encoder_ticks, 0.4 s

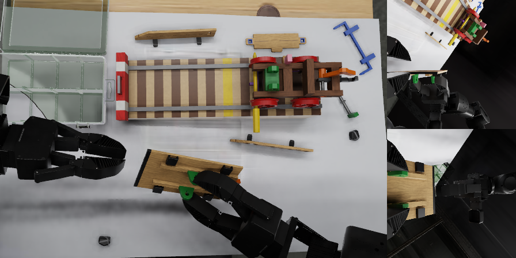R joints -29 -81 93 -139 17 1 -27, 234 -56 140, 54 82 -16, 62 -26 74, 52. L joints -46 72 -79 -115 77 11 -49, 284 69 145, -15 -98 -17, -80 1 60, 17. Camera 295 -1 699, 7 -10 -99, -1 -100 9
1720,1130,3104,462,2238,2060,1737,52,1521,2864,1153,744,2920,2173,1492,17

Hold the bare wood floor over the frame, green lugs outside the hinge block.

1711,1157,3081,466,2243,2077,1772,12,1521,2864,1153,744,2920,2173,1492,17
